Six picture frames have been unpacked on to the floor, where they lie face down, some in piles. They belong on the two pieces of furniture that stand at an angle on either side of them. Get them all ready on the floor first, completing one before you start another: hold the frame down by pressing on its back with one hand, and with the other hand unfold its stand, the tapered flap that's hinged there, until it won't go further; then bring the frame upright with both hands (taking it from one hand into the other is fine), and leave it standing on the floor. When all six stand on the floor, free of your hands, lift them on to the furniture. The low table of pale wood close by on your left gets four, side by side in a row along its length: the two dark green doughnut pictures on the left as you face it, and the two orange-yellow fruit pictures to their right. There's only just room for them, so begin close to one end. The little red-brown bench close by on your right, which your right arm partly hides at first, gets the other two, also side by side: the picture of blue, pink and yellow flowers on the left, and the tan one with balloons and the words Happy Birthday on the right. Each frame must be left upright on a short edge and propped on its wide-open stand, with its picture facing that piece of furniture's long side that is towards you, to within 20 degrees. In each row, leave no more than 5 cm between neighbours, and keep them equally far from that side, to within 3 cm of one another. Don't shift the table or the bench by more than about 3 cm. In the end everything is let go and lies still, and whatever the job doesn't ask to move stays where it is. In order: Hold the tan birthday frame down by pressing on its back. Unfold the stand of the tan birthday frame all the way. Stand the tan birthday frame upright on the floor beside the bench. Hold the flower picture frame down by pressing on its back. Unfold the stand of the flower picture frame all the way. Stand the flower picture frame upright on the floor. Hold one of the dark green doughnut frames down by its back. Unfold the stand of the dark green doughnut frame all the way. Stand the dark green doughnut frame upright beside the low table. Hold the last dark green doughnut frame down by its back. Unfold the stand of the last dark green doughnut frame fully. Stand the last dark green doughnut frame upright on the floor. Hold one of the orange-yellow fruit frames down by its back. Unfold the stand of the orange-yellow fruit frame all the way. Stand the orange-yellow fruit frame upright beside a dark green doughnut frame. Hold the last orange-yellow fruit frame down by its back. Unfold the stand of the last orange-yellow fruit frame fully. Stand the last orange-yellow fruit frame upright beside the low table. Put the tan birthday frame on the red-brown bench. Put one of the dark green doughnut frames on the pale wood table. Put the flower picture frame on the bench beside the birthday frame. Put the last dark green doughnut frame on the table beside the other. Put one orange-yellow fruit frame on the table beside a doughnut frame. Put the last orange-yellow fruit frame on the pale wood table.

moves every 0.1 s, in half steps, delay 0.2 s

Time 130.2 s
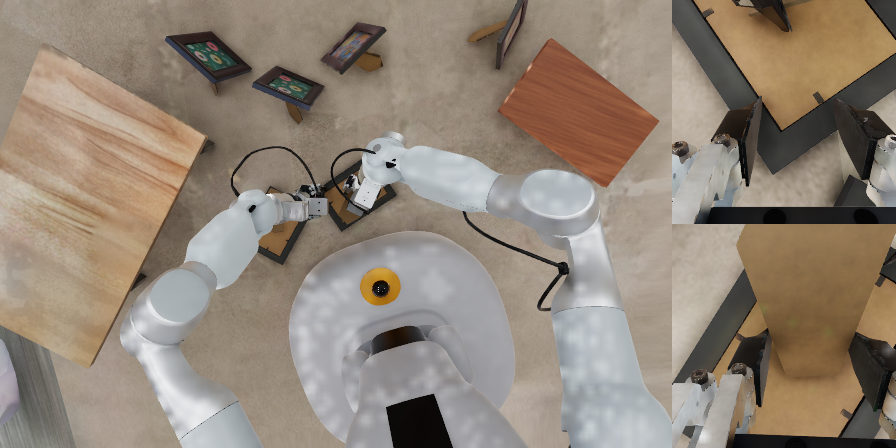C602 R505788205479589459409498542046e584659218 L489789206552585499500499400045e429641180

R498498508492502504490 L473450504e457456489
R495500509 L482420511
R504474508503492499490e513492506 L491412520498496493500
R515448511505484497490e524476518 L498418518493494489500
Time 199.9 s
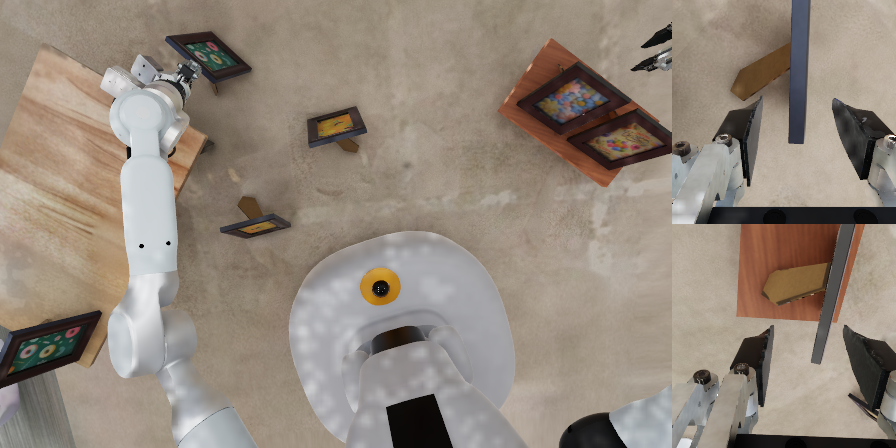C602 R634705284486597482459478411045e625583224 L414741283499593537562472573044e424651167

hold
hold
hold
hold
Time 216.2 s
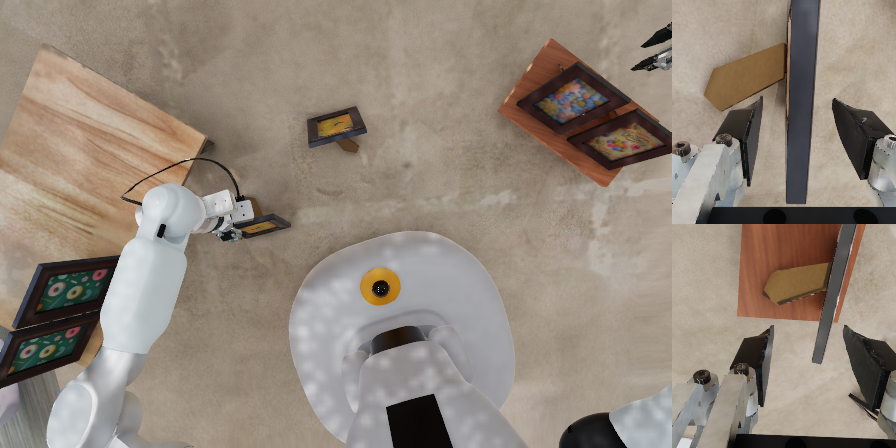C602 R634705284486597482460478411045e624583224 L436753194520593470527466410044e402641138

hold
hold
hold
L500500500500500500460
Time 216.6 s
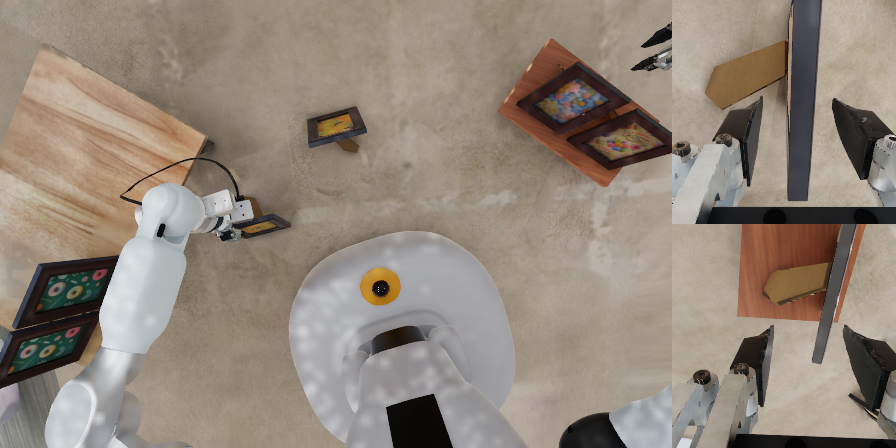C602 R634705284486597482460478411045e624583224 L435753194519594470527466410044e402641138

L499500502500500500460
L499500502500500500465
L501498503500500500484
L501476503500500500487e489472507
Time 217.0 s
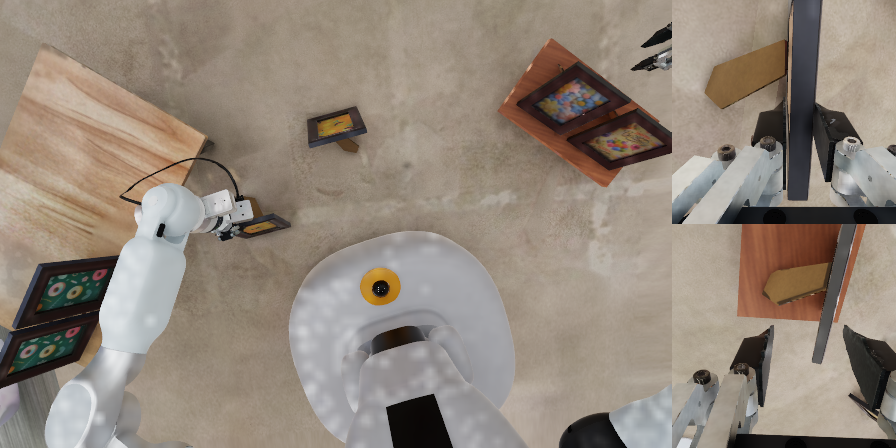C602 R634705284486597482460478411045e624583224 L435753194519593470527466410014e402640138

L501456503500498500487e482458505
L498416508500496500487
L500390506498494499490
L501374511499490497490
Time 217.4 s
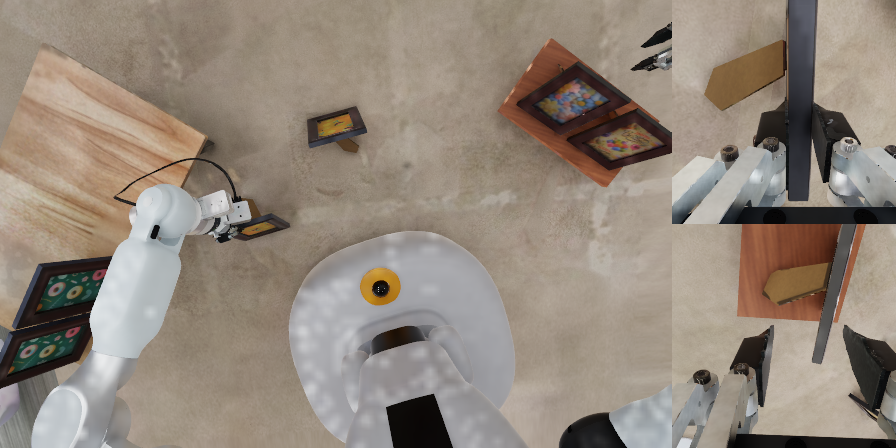C602 R634705284486597482460478411045e624583224 L435747193520593469528465411013e400635139

L500372515501488496490
L493372515501484498490e478430483
L491372516499482497490e480416491
L481376515499482497490
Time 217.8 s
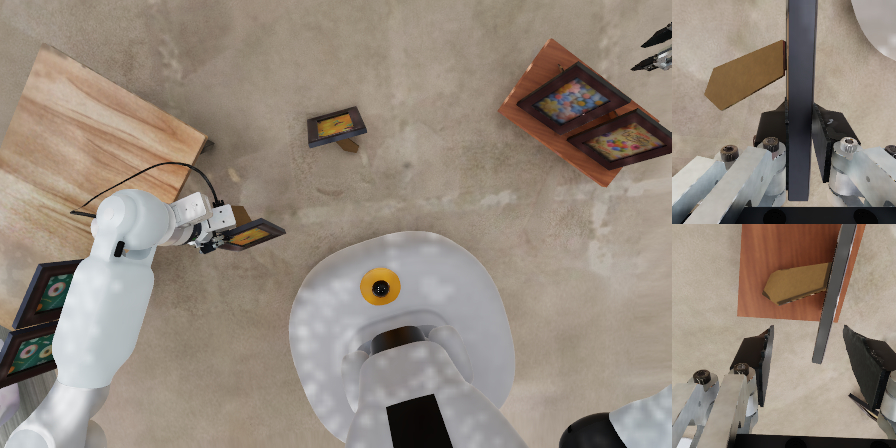C602 R634705284486597482460478411045e624583224 L434723194524592469536462414013e395624134

L472382514498480499490
L462392513497480501490
L455400511499480502490
L440410510499478502490
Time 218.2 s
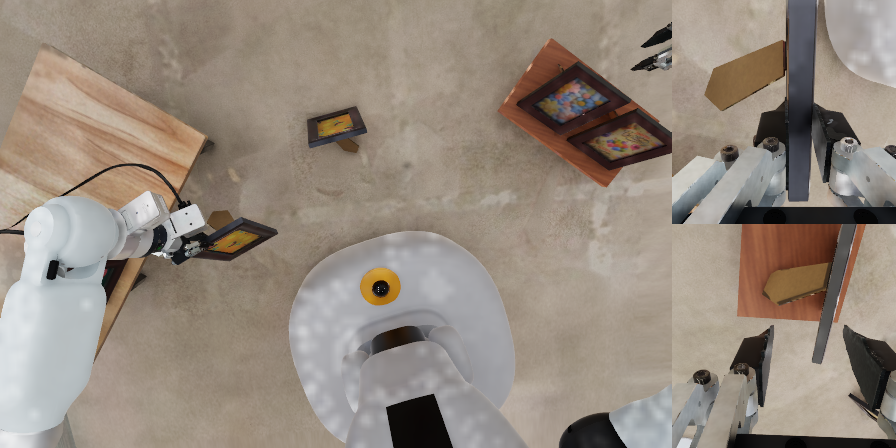C602 R634705284486597482460478411045e624583224 L430698197530591471547460421013e392606132

L434416509500476500490
L415424509501474503490
L403428507503472505490
L389444505504470508490
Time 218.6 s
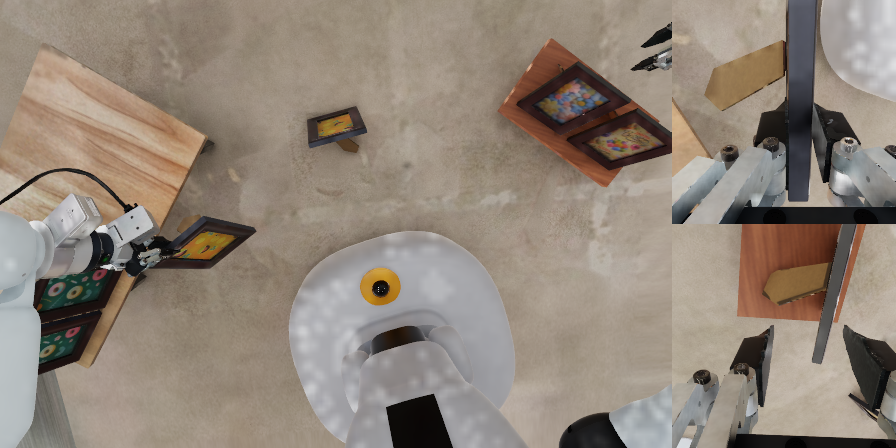C602 R634705284486597482460478411045e624583224 L419680199534591476558459429013e393587130

L382456502504468508490
L387480498504466508490e508470488
L394498498505466510490
L430510497504478508490
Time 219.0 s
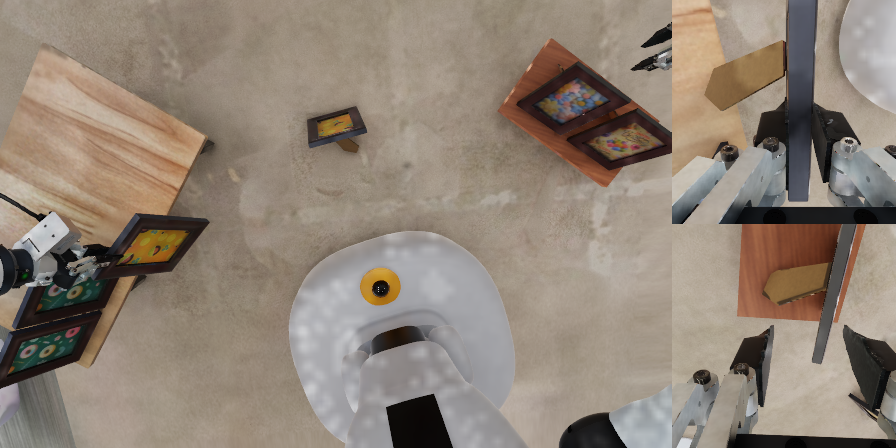C602 R634705284486597482460478411045e624583224 L398670199535593486573464443013e396576126

L465512499503486505490
L489506501501494503490e505484504
Le506482506
hold
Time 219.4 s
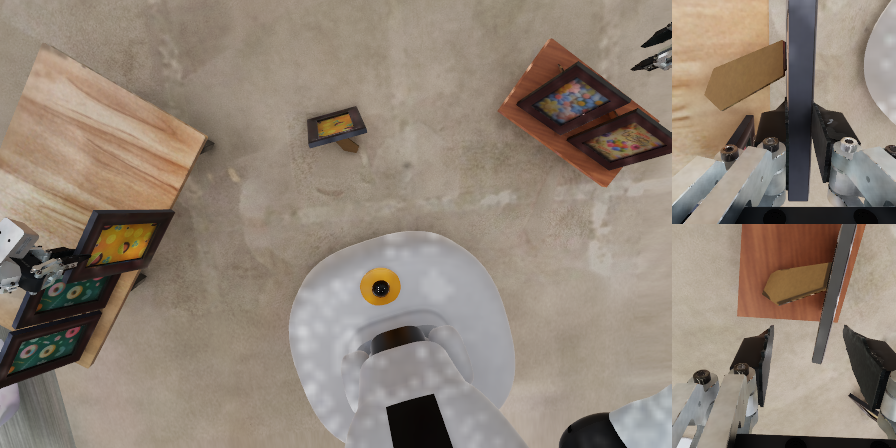C602 R634705284486597482460478411045e624583224 L385672199532595493583469453013e396576124

L501498503
L503496503
L504498501
hold
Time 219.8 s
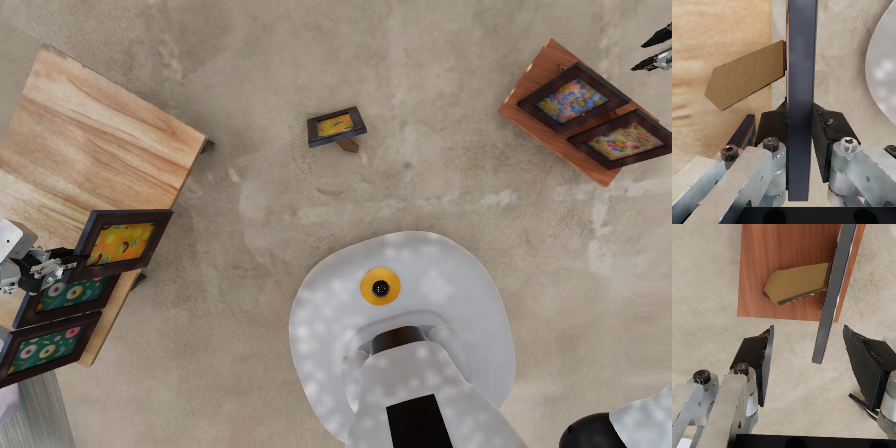C602 R634705284486597482460478411045e624583224 L385672199532595493583469453013e396574125

hold
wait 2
L490502505
L481506509
L459512516
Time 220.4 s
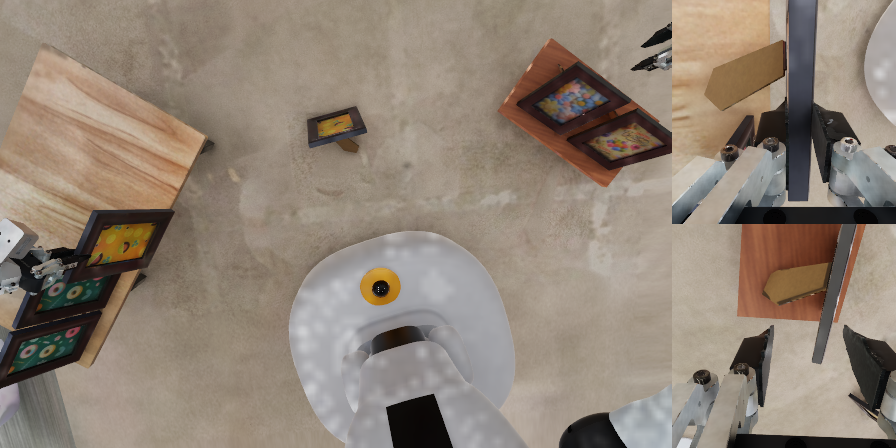C602 R634705284486597482460478411045e624583224 L385672199532595493583469453013e396574126

L445518522e512494569
L444524518e512498569
L446530506
L467532498
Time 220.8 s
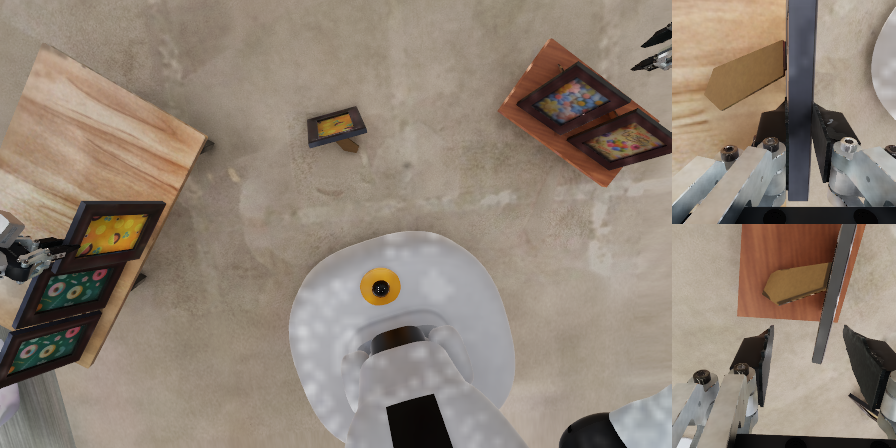C602 R634705284486597482460478411045e624583224 L378674203533594494582469452013e397574134

L484526497
L494516498e504498514
L497512495e507492513
L496508492
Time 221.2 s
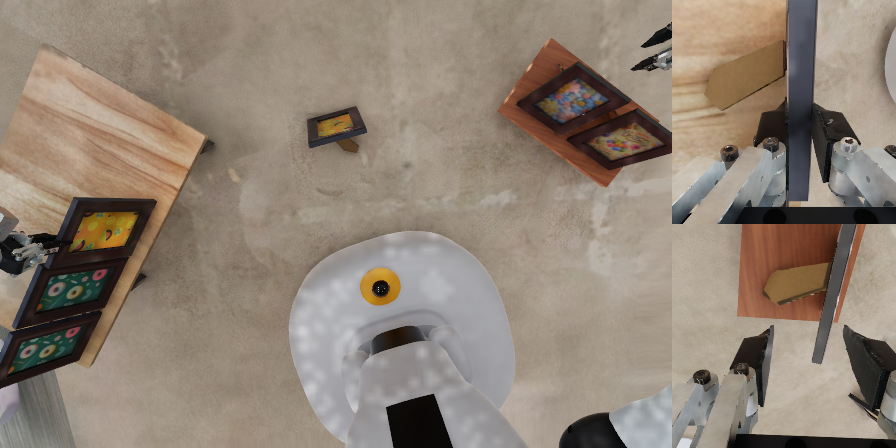C602 R634705284486597482460478411045e624583224 L373680203532595494583469453013e398576139

L498506493
L499504497
L499504497
L499504497
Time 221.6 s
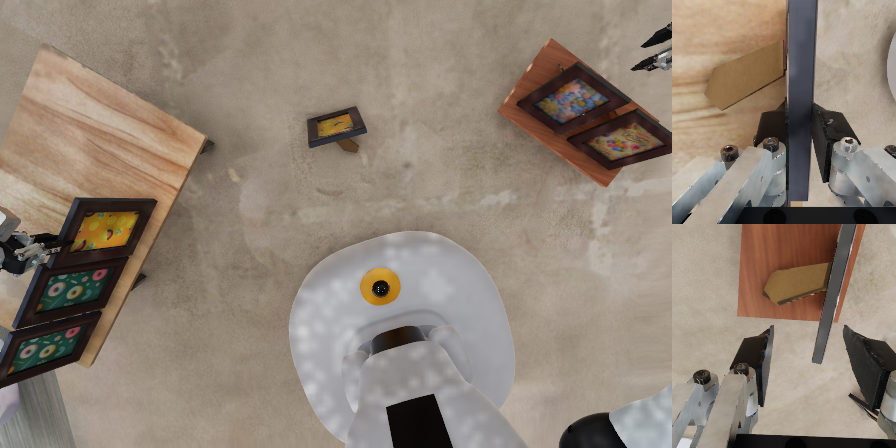C602 R634705284486597482460478411045e624583224 L372681203532595494583469453013e398575141

L499504497
L499504497
L499504497
L499502497
L499502497
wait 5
L501502498500500500533
L501500498500500500533
L500494500500500500528
L499488504500500500511
L491462508e512480516
L481440513e515472519
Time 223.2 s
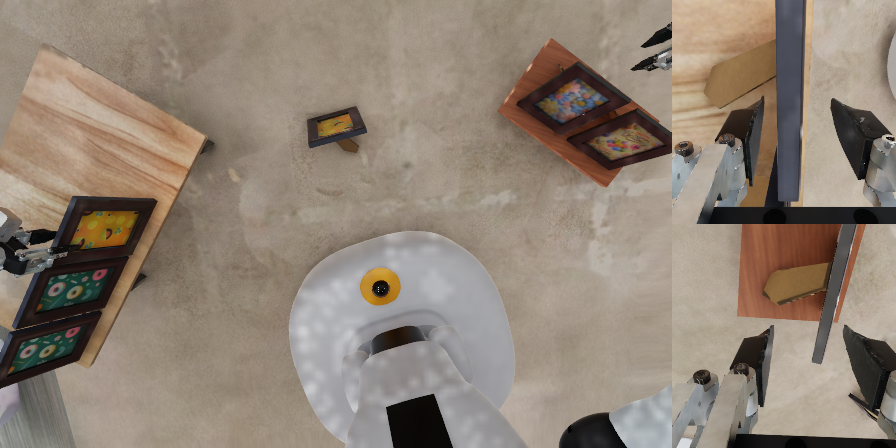C602 R634705284486597482460478411045e624583224 L372681202532595493583469453043e399574141

L472432514
L476438511
L488450513504500501500
L497456516503502503500
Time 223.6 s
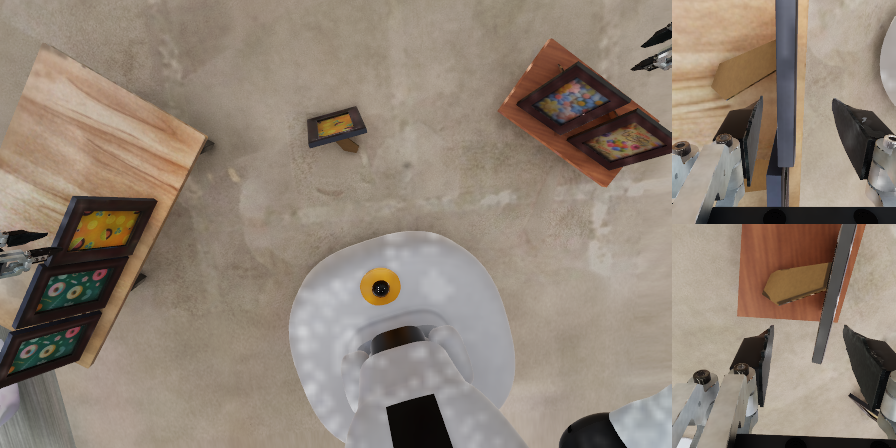C602 R634705284486597482460478411045e624583224 L370671204532594493582468453044e401571144

L528466524505508506500
L552474533508512507500
L588492540512518508500
L606508544514522509500
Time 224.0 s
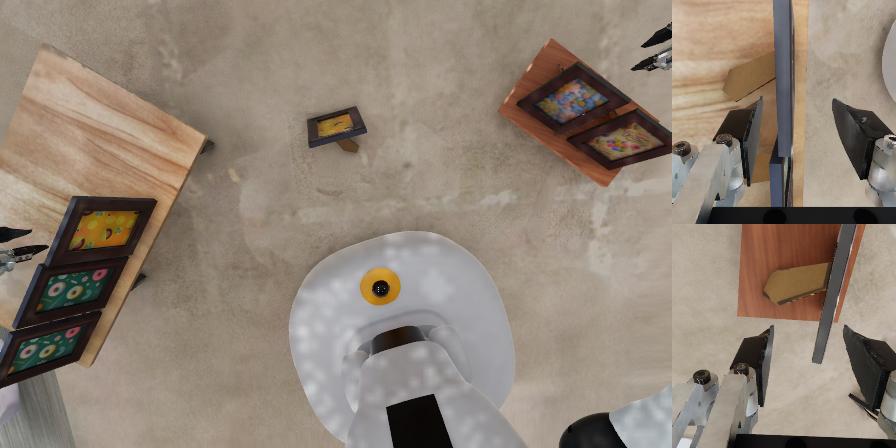C602 R634705284486597482460478411045e624583224 L372664208529596495582473450044e405564145

L621528542515524507500
L618544539514522509500
L616556532512520508500
L614560530511520506500
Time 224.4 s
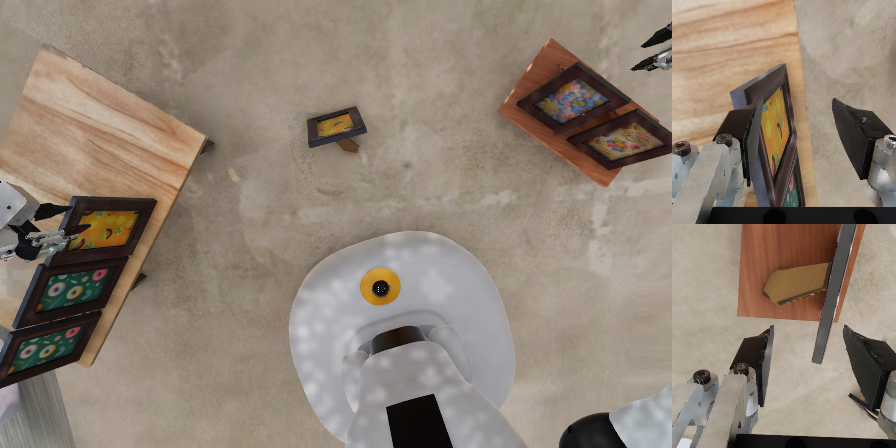C602 R634705284486597482460478411045e624583224 L390668217521598502576485437044e407557141

L611566529511520506500
L609572526509518505500
L610574524509518505500
L606576523510518507500
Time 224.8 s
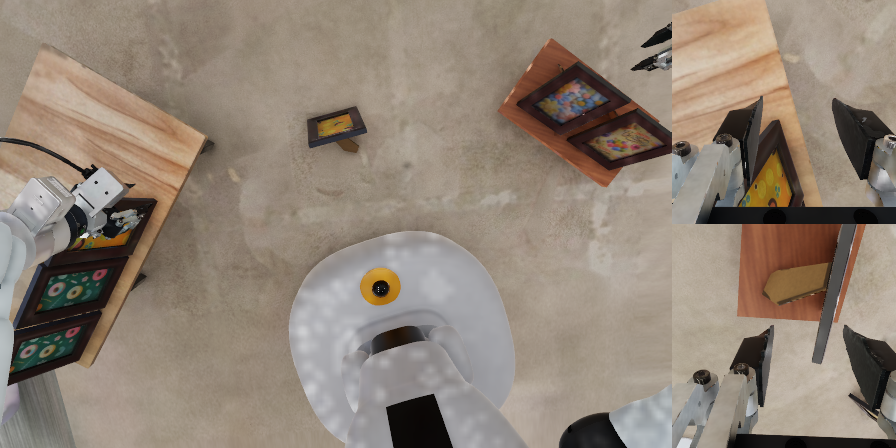C602 R634705284486597482460478411045e624583224 L411681224515599508568496427044e407558143

L607576521510518507500
L609576520508518507500e519522571
L607574519508518507500e528526578
L605574521509518505500
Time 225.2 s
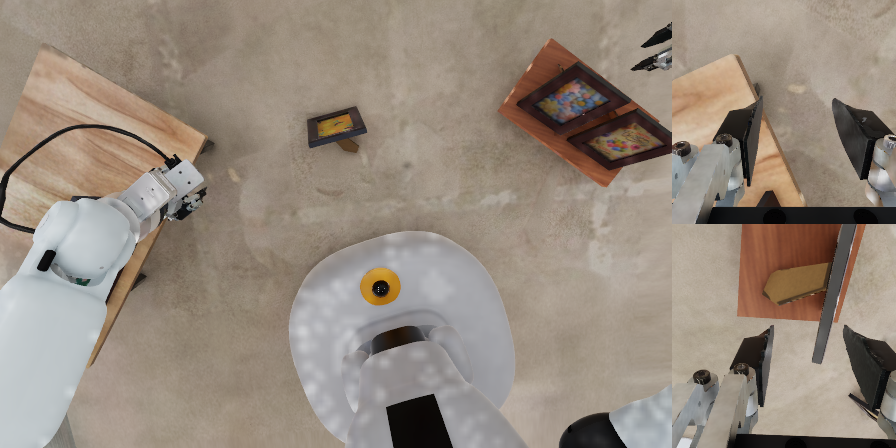C602 R634705284486597482460478411045e624583224 L431697230510598515559506419044e409563153

L605574521511518506500
L607572521510518507500
L612570519508518507500
L611570520510518507500
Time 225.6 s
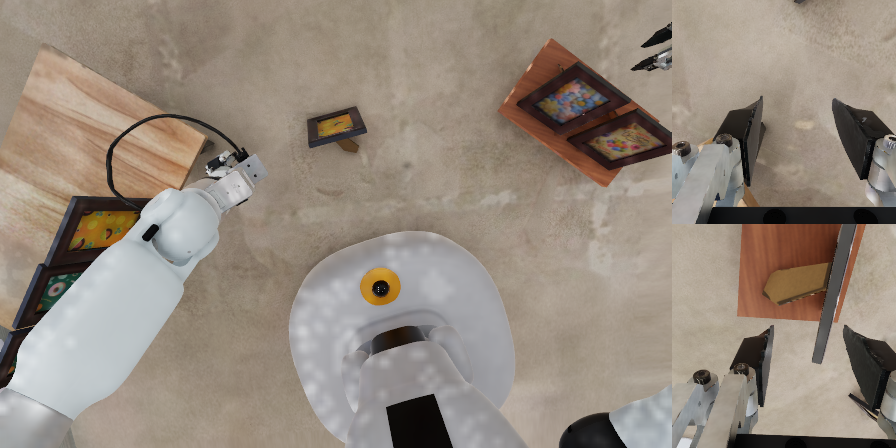C602 R634705284486597482460478411045e624583224 L451712235506597522548516414044e415571170

L609568522510516507500e568556584
L607566521510516507500e573560580
L602562524512518508500
L598560521510516507500
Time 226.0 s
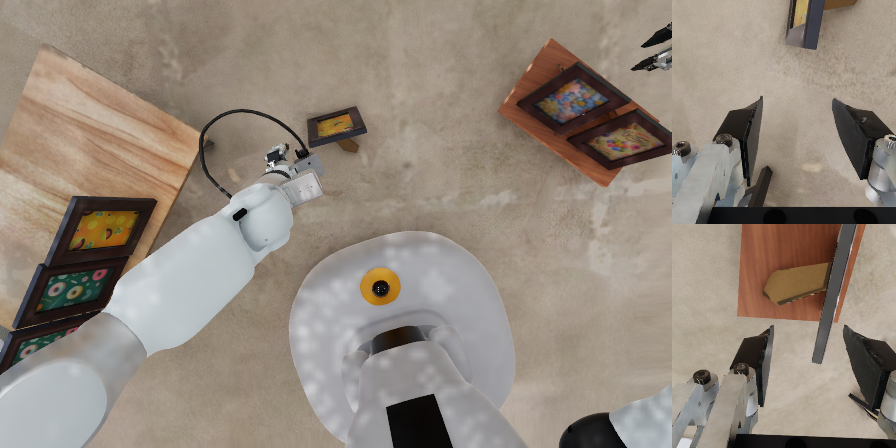C602 R634705284486597482460478411045e624583224 L473727240503596529536526410044e426582186

L572542517507512504500
L546524513506506502500
L515508513
L508500507
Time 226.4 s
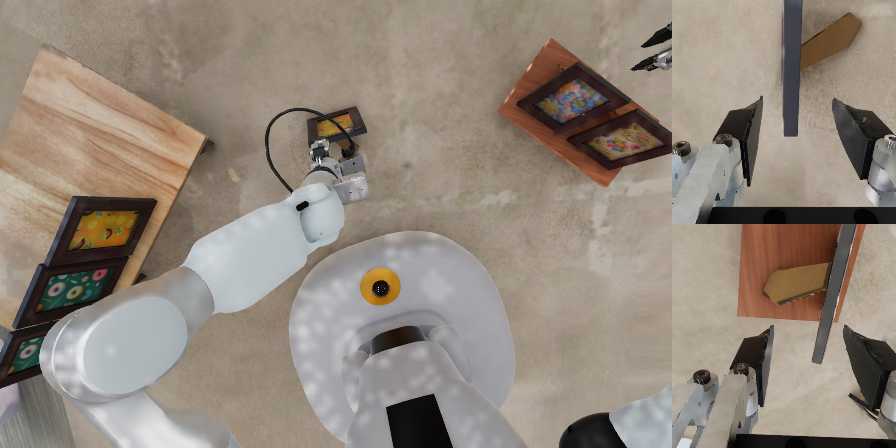C602 R634705284486597482460478411045e624583224 L490737242502594534525532409044e438594197

L500496506
L501496504
L501496504
L501498504
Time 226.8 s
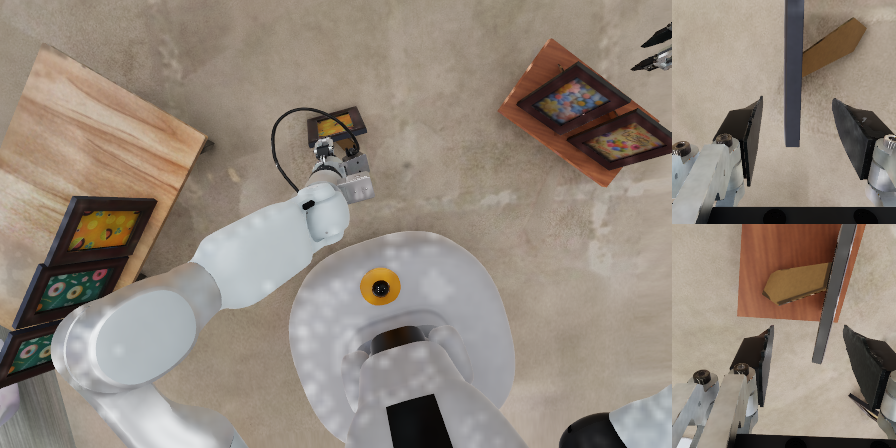C602 R634705284486597482460478411045e624583224 L491738243502594535525534409044e439595198

L499498504
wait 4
L501510504
L500520506
L499540510
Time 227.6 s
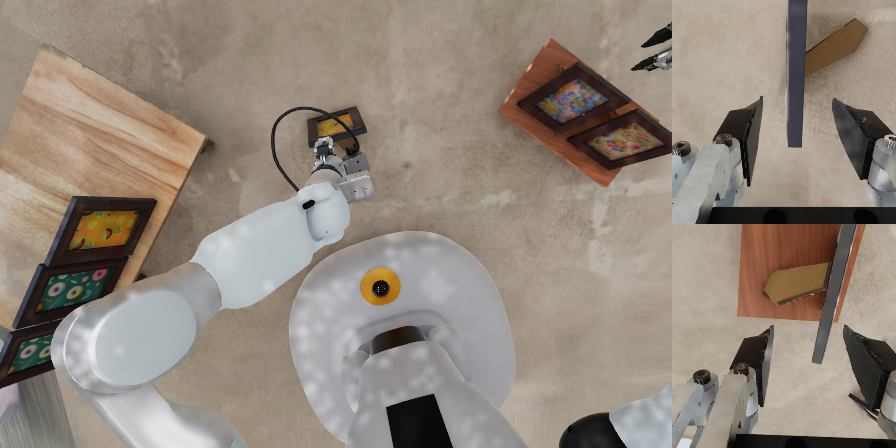C602 R634705284486597482460478411045e624583224 L491738244502593535525534409044e440596198

L498554512499498502500
L497556516e503558503
L500552515e499558497
L498536512
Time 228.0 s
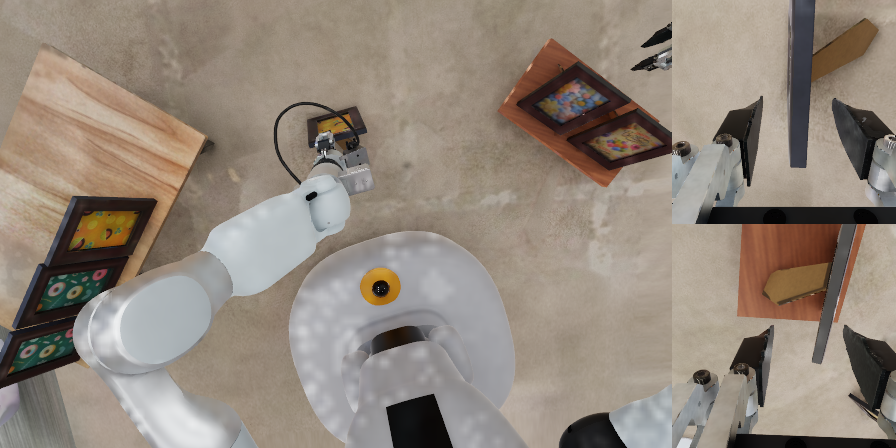C602 R634705284486597482460478411045e624583224 L491746247501593536525534410044e442602199

L500524506
L503512503
L501506498
hold
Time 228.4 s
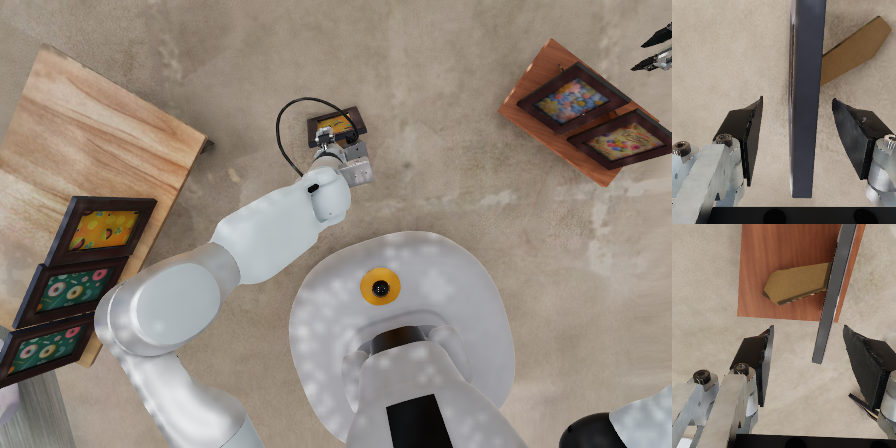C602 R634705284486597482460478411045e624583224 L491752249501593536526535410044e442609199

hold
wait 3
L501502498498500499460
L501502496498500499460
L501500498500500500465
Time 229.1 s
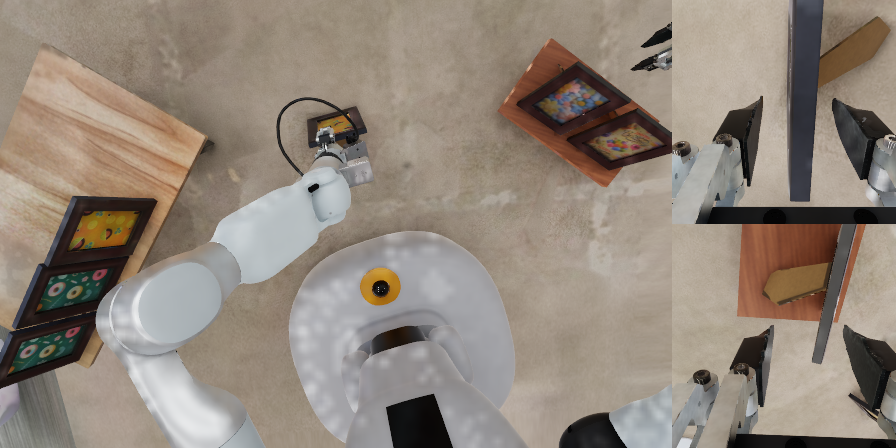C602 R634705284486597482460478411045e624583224 L491752249501593535526534410039e442609199

L501500498500500500485
L499480496502504501487e483490493
L499462491503510503487e480472491
L495434484505528506487
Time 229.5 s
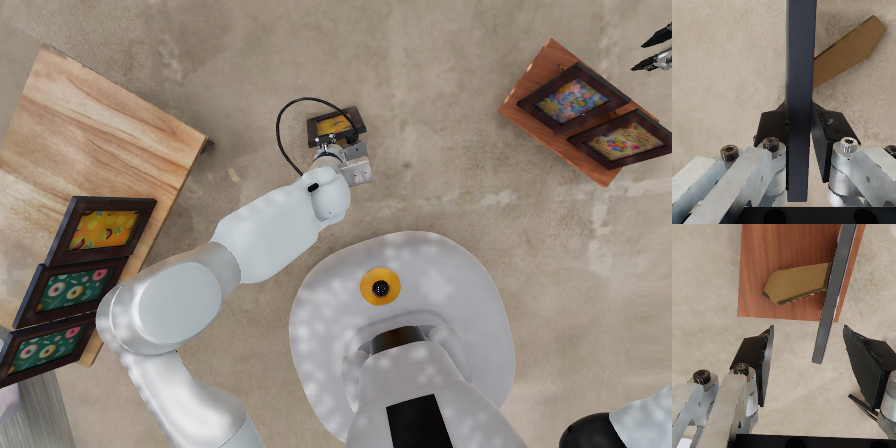C602 R634705284486597482460478411045e624583224 L491752248501594535525534409013e442608199

L491416474508544509490
L477414461507550511490
L473418452507554511490
L463416451507554511490e459404456
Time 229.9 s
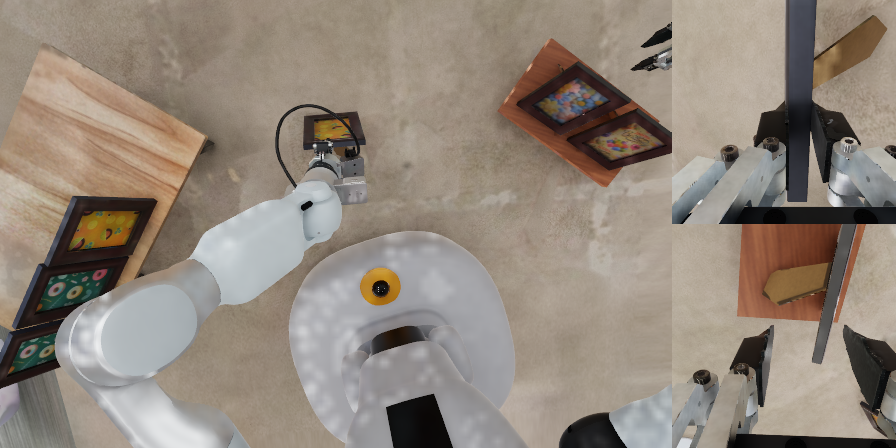C602 R634705284486597482460478411045e624583224 L489739244505592539502539408013e438595196

L456414453505554510490e450406440
L449412457505552506490
L446408460503554503490
L427408464503552505490
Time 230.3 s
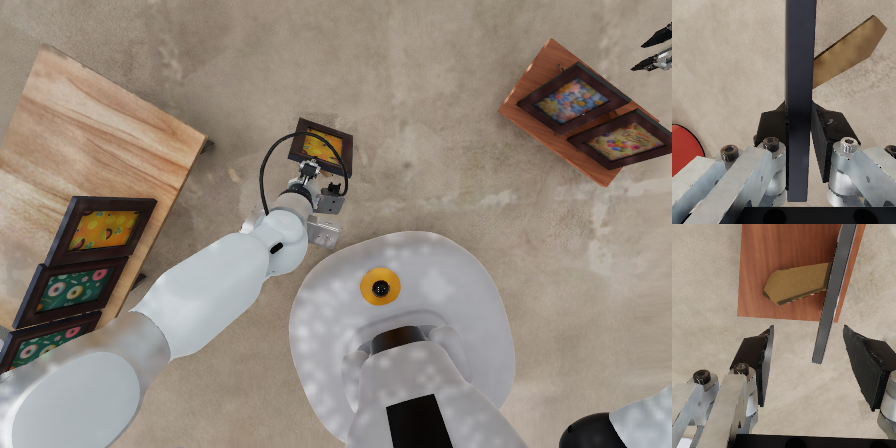C602 R634705284486597482460478411045e624583224 L482722235516591539463542417013e432575187

L421408473503550505490e471410407
L414410481502548507490e469428406
L411410491501546504490
L408414505501546504490
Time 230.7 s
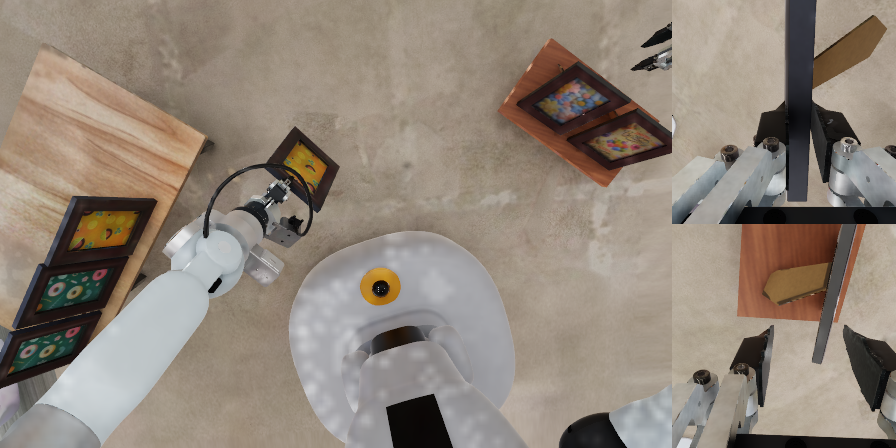C602 R634705284486597482460478411045e624583224 L470705226528591530432541439013e427556172

L405420516503542505490
L405426520500540506490
L407432523500538506490
L413438531500536506490
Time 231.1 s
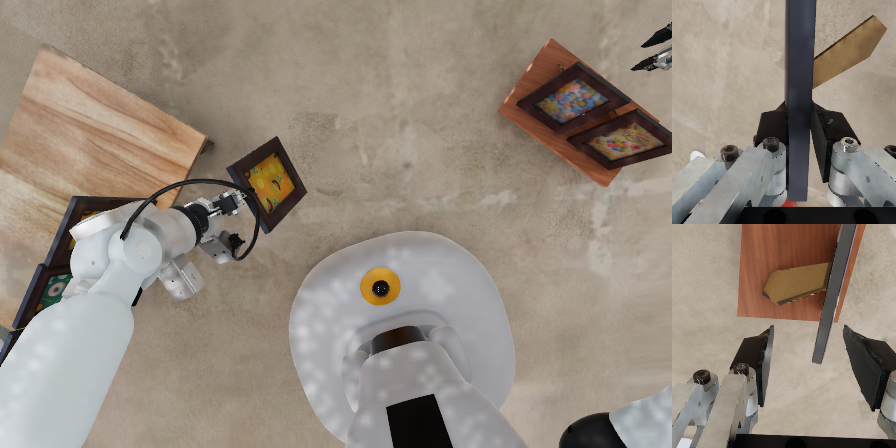C602 R634705284486597482460478411045e624583224 L452689223535592516414538466013e424548159

L418442535500536506490
L420450535499534508490e585476575
L413458529496534511490e563496566
L411466530494534511490
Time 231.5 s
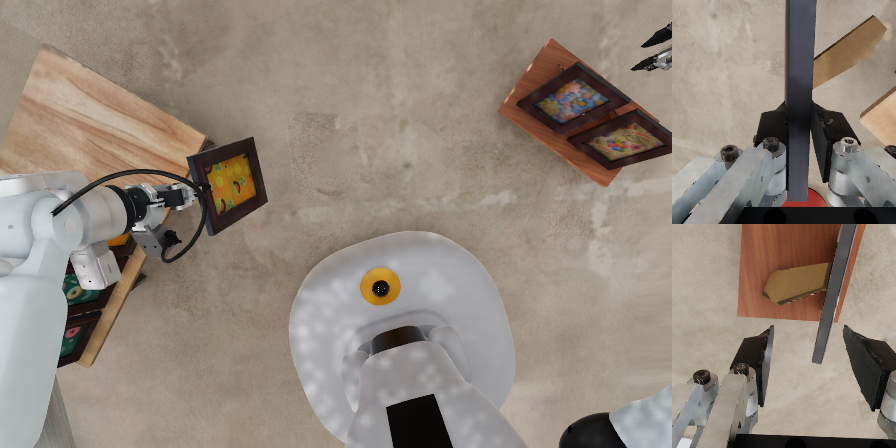C602 R634705284486597482460478411045e624583224 L436677227535594504407535492013e426547161

L415468536496534511490
L418472546498538512490
L419474550498544512490
L424492547497544516490
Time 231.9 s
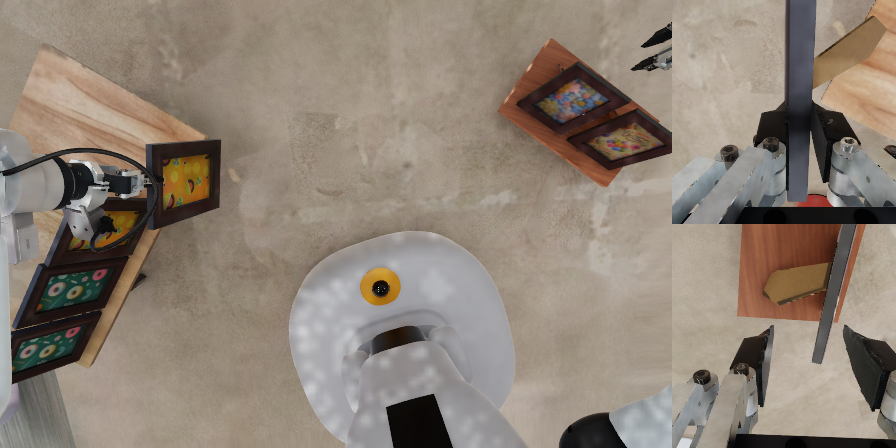C602 R634705284486597482460478411045e624583224 L419670232527596492405528516013e433550172

L427504544496542518490
L452510531498530512490
L470512522499518508490e486530510
L486504510499508504490e482514498
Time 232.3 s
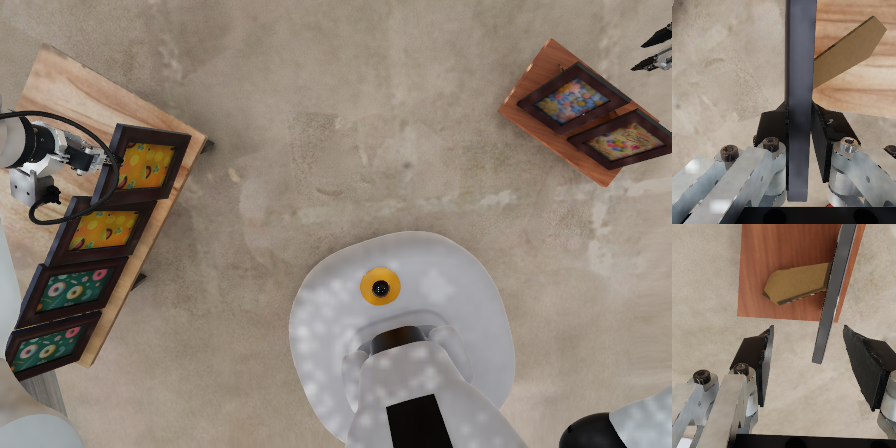C602 R634705284486597482460478411045e624583224 L405669240513598483412520544013e435559182

L503500509
L506498506
hold
hold
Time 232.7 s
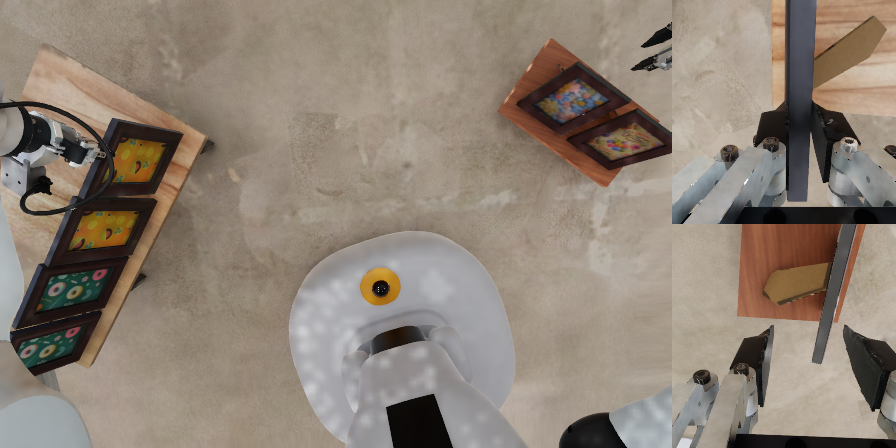C602 R634705284486597482460478411045e624583224 L402670242510598481414518548013e433563183

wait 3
L502508494
L503516490
L500528485
L494536486
L493534489
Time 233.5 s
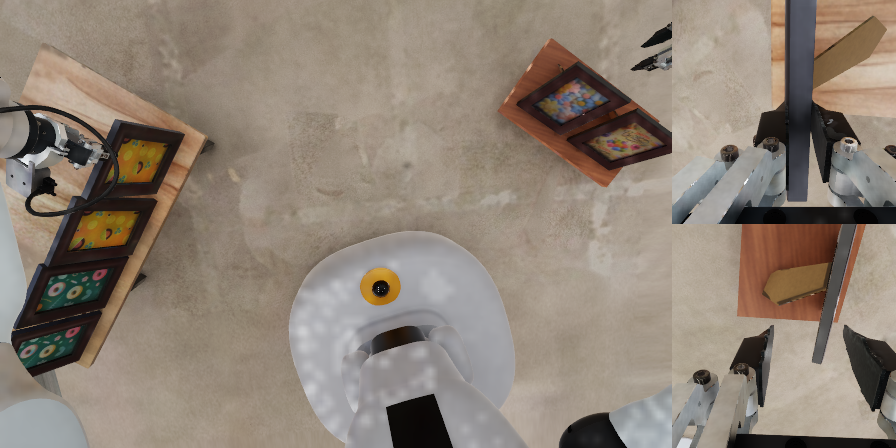C602 R634705284486597482460478411045e624583224 L402672241509598482414517548013e433563183

L496528492
L499518496e487508494
L501514496e488502492
L503510497
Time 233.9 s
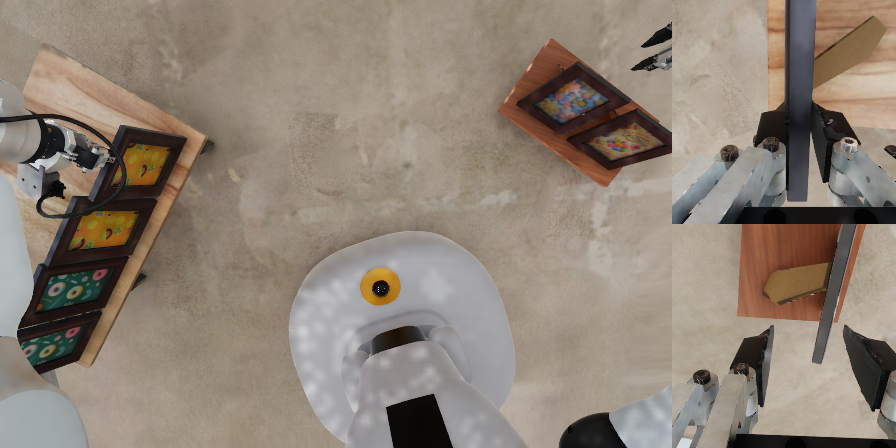C602 R634705284486597482460478411045e624583224 L401678239509598481414517548013e431565182

L504508495
L504506495
L504506495
L502506494
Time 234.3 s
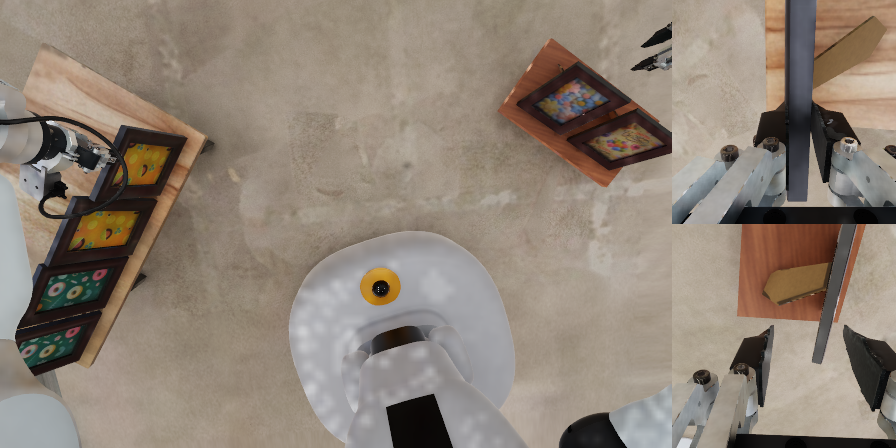C602 R634705284486597482460478411045e624583224 L401679239509598482414517548013e430565182

L502506494
L503506497
L503506497
L503506497
L501506496
L501506496
L503506497
L503506497
L501506496
L501506496
L498506499500500500533
L496506501500500500533
L487504507500500500528
L481496515500500500511
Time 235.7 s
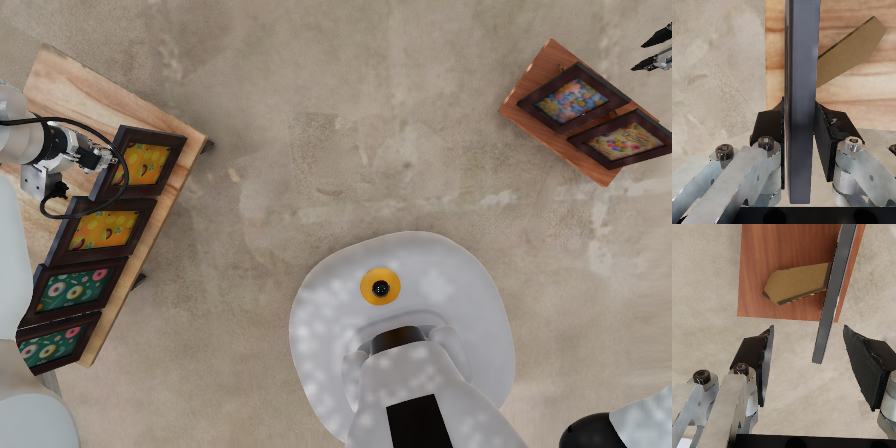C602 R634705284486597482460478411045e624583224 L401680239509598482414517548025e430566182

L476494516
L474494517
L474476517
L476458517
